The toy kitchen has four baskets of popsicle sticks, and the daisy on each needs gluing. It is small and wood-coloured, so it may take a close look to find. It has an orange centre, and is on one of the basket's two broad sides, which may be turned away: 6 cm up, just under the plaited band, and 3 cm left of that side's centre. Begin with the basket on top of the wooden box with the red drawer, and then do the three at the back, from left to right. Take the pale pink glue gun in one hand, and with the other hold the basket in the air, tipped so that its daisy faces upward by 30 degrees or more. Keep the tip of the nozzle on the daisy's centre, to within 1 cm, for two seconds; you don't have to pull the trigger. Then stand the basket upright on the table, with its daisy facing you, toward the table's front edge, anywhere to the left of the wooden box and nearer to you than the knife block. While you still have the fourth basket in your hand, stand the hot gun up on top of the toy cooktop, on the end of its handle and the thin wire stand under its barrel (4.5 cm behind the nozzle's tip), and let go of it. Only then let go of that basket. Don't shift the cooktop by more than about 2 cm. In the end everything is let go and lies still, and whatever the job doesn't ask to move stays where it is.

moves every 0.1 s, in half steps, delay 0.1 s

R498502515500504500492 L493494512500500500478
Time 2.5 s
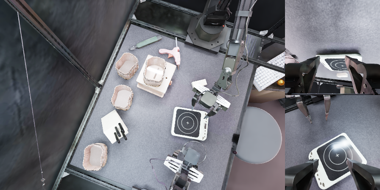C579 R561695267469572438577482439054 L549710225537581546412514545054

R496504530503508499492 L488486525500498500478
R490504552504514500495 L476474549500494500488
R486502568504518500500 L470460568503492499500
R491502562503516499500 L469460565503492499500
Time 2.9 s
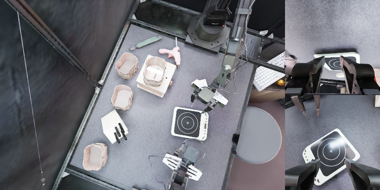C579 R559698274465574443572483433047 L547709228536582545412513546033

R492504565504518498500 L470458568503492499500
R489508570505522499500 L469456572503494499500
R488510576505524499500 L463454578503494499500
R489512579507522500500 L462452580503494499500
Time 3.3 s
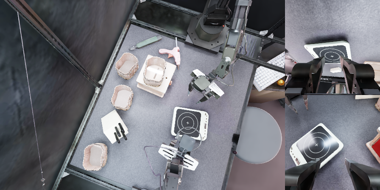C579 R556700286459577451562484423047 L542703239534582546411512544033

R489512579508522498500 L462450580504494500500
R487512578506522497500 L462450580504494500500
R486514580506524497500 L461450579504494500500
R485516581506526497500 L461448579504494500500
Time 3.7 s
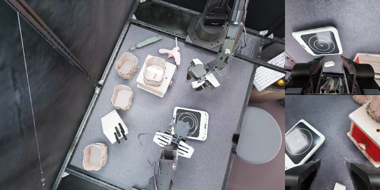C579 R554702300453579460550487415047 L536697251532582546410511543033

R484518583508526498500 L459446578504494500500
R480520586508528498500 L459448578505494503500
R480518586508528498500 L458448580505494503500
R478518585508528498500 L458446580505492503500
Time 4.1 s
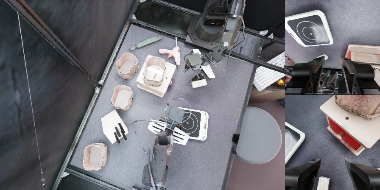C579 R551705314449581471536489407047 L530691263530583547409510541033

R480520586508528498500 L456446579506492501500
R482522587509528496500 L458444580506492501500
R483520585509526496500 L456444579506492501500
R482518575506524497500 L456444579507490504500
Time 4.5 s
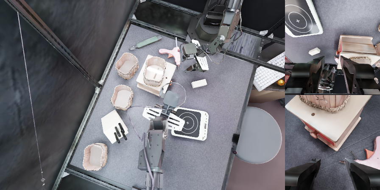C579 R548708329447583483520492402047 L525685275527583548408508539033

R483516569506522497500 L455444578507490504500
R482514562506520497500 L456442579507492504500
R480514558506518497500 L455440578508492502500
R474514557508518498500 L453438577508490502500
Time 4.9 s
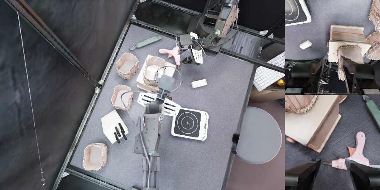C579 R545710340447584492507494400047 L519680288524584549407505536033

R472512556508518498500 L454438575508490502500
R468512551506516497500 L455442578507492504500
R466510547506516497500 L454446579507492504500
R466510543505516499500 L455450573508492502500
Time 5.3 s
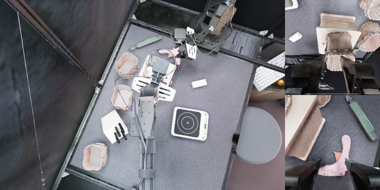C579 R540711349447585500496498400047 L514675301520584550406503533033

R471512534504512498500 L460460565509492501500
R473514526505508496500 L468468555509494501500
R478514522505506496500 L474472545509496501500
R479510516504506498500 L478470538509496501500
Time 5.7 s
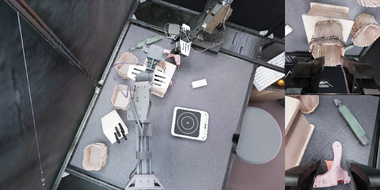C579 R534713355449586506488499401047 L509675312518584551405502531033

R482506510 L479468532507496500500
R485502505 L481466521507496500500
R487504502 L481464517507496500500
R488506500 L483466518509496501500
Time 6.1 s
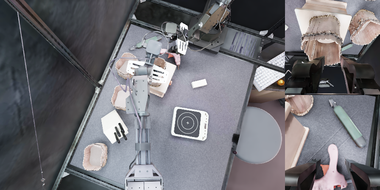C579 R532714357449586507486500401047 L508676316518584551405502531033

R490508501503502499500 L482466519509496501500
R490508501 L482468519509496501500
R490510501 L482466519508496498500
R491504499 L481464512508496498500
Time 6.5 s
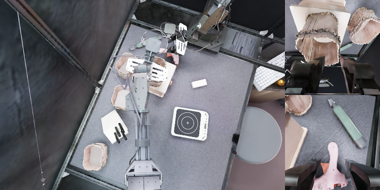C579 R531715357450586508486501401047 L508678318518584551405501531033

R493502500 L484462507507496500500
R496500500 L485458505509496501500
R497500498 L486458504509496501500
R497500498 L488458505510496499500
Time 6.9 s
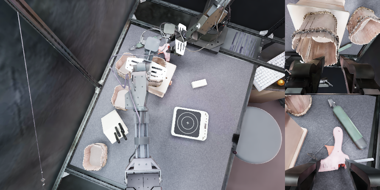C579 R531716357449586508486501401047 L507678319517584551405501530033

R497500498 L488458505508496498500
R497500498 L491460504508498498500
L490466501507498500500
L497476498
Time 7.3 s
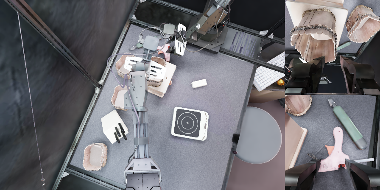C579 R531716357450586508486501401047 L506676320517583552404502529033

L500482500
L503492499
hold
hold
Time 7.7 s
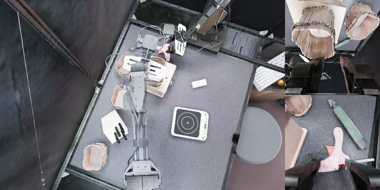C579 R530716357450586508486501401047 L505673320517582554404501529033

hold
R487498506500502500495 L498528496
R474496513500502500494 L496554495
R450500522 L497564494
R435502527498504499500 L495560493
R442504524 L494534494
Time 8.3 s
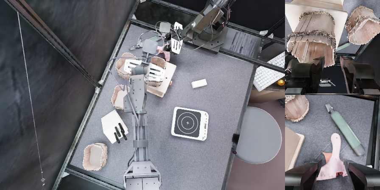C579 R523716361450586510484502401041 L505682319517582554404501529033

R453506517 L495516497
R475532504 L497506498
R487556499 L497504498
R499562497 L497504498
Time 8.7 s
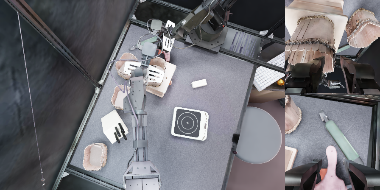C579 R517719363450586510481500402041 L505683319517582554404501528033

R507560500503492499500 L497504498
R511538502505492499500 L499504497
R511520502505492499500
R511508502504494498500
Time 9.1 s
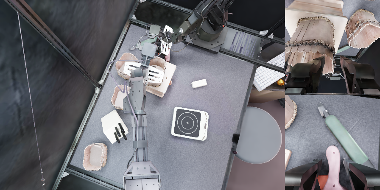C579 R515727363449585510481500402041 L505684319517582554404501529033

R512504503
R512504503 L500500500500500500467
R511504502 L500500500500500500467
R507502500 L500500500500500500482
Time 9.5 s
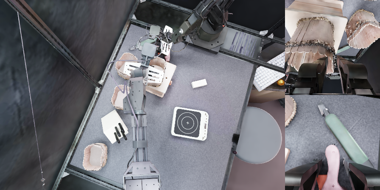C579 R516728363449586510482501402041 L505684318517582554404501529010

R505500499
R504500498
hold
hold
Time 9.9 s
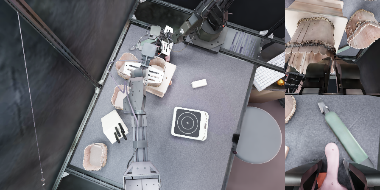C579 R517728363450586510483501401041 L505684318517582554404501529002

hold
L500494496
L502486492499502497498
R500498500500500500460 L510476471497502489498
R500500500500500500460 L516468454494504483498
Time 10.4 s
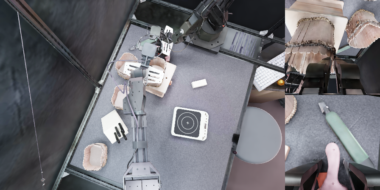C579 R517728363450586510483501401034 L505683317518582554404502529002

R499500502499500502474 L520470435492506474498
R499500502500500500478 L525476426490506469498
R502500501500500500478 L522486439492504474498
R502492501498502499478 L527496437490504473498
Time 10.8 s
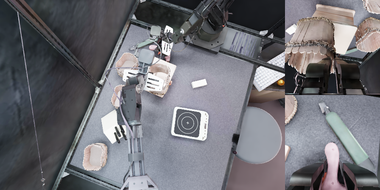C579 R517728363449586509483501401023 L508677307532581550407517532002

R502484501 L538504432490506469498
R500482500 L533506443490506473498
R507472500496508495490 L525508457493504480498
R509474501496510495490 L516510477495502488498
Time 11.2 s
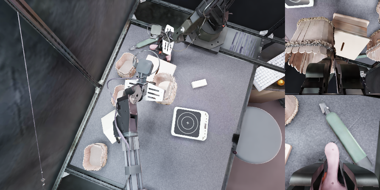C579 R518726363451586509484502401023 L513676296545577545411532534002

R514460496491516492490 L515512479494502490498
R527450493486524485490 L516512477494502487498
R542442492482532480490 L521514473493504484498
R552442491479538476490 L522514471493504484498
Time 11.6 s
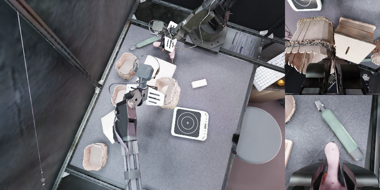C579 R524720364459591511476501403023 L515676292550575543414538534002

R554442490478538473490 L523516469493504484498
R553442485479536472490 L521516468495504485498
R548442482479536472490 L520516470495502485498
R541446461481534473490 L520516470492502486498
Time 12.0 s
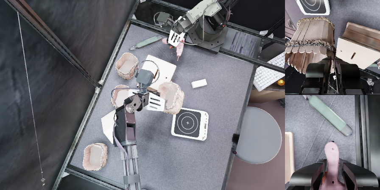C579 R535710363477597507456496410022 L518677287557571541418545535002

R534448446482532476490 L519518472492502486498
R517464455489522484490 L514514480494502490498
R514468448489518484490 L513514482494502490498
R514466436487522483490 L515516479494502490498
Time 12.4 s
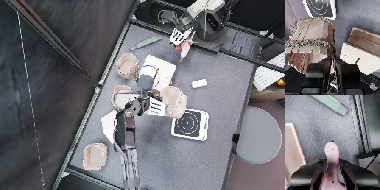C579 R542703356492600501440497420022 L521678283561569539421551535002

R512470440489518484490 L514514480494504490498
R512470435489518484490 L515514479494504490498
R516466428488524481490 L516516477494502490498
R512470435489520484490 L512516479494502490498
